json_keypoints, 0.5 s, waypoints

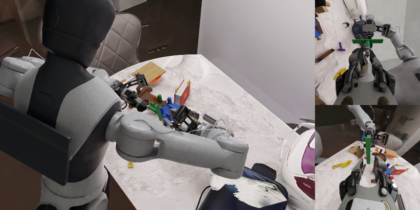R 347 -163 205, 9 99 -5, 96 -8 27, 31. L 360 -44 195, -12 -99 0, -28 3 96, 12. Camera -613 -669 1398, 60 35 -72, 50 -87 0
{"right": {"points": [336.0, -282.6, 210.7, 322.5, -161.3, 197.8, 371.5, -165.2, 211.4]}, "left": {"points": [374.2, 75.3, 195.1, 355.5, -43.4, 210.2, 364.4, -44.4, 180.0]}}

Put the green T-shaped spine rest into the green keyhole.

{"right": {"points": [335.9, -282.6, 210.8, 321.8, -161.3, 197.6, 372.1, -165.2, 211.6]}, "left": {"points": [371.5, 60.3, 194.8, 357.0, -58.3, 209.5, 362.2, -59.6, 190.3]}}
